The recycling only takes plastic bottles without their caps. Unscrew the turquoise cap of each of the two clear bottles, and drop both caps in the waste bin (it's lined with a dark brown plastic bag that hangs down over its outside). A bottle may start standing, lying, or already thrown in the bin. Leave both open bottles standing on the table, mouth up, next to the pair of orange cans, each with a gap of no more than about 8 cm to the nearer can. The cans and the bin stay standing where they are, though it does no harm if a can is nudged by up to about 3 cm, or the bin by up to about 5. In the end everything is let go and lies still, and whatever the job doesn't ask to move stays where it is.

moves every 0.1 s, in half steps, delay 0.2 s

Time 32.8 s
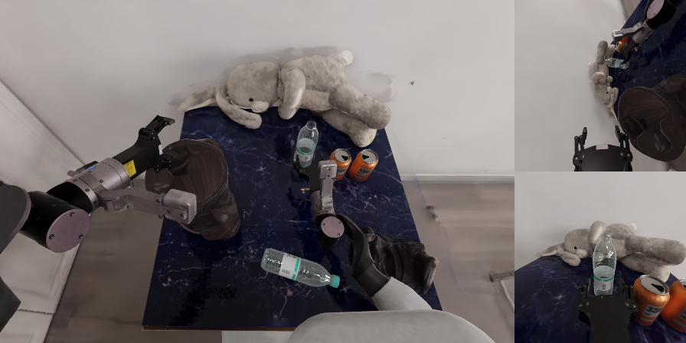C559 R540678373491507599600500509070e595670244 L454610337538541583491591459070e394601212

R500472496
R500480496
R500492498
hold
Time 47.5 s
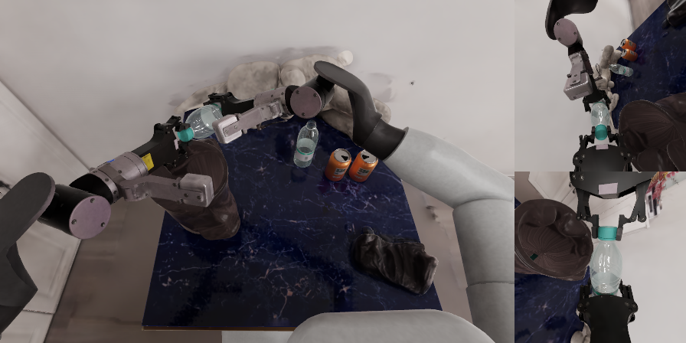C559 R471622362419551528469421553062e589601298 L461611340540541582512586451030e394600219

R502500504 L498500500462458420490
R502500504 L498498498460458420490
R503502506 L498500498461460422490
R503504508 L500500500465464424490
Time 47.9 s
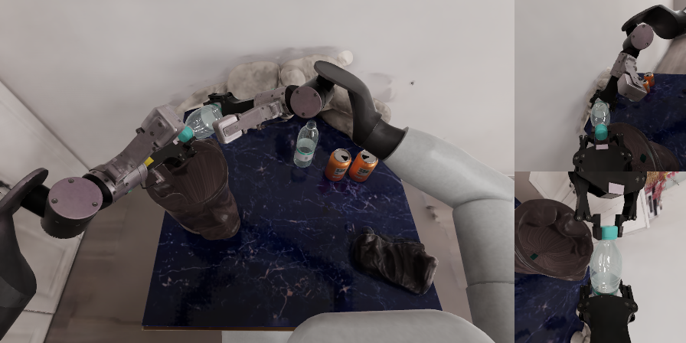C559 R471622362419551528469421553062e589601298 L461611340539541583572542445030e394600219

R500502504 L500502500477476451490
R500502502 L500500498475474449490
R500500502 L502500498465464426490
L502500498478478454490
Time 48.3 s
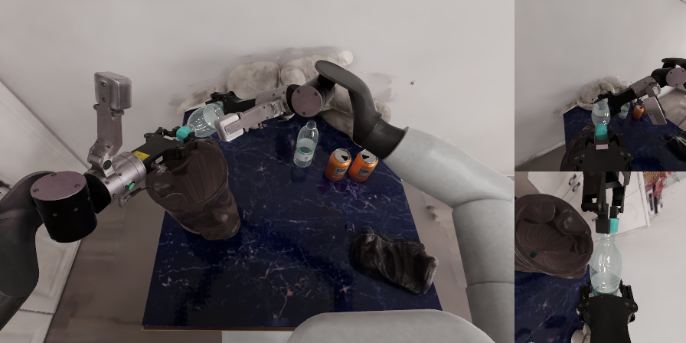C559 R472623364419551529470421554062e589601298 L460610340539541583592490462030e394600219

L500500496495496489490
R496500498 L501498494
R496500498 L501496494
R498502498 L501496494
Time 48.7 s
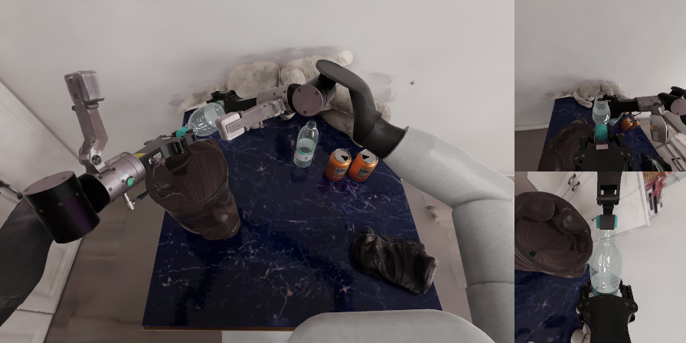C559 R472623365419551529470421554062e589601298 L460611339539541582589462477030e394600218

R500502500 L501494494
L503492492
R502502502 L503492492
R500502502 L501492494
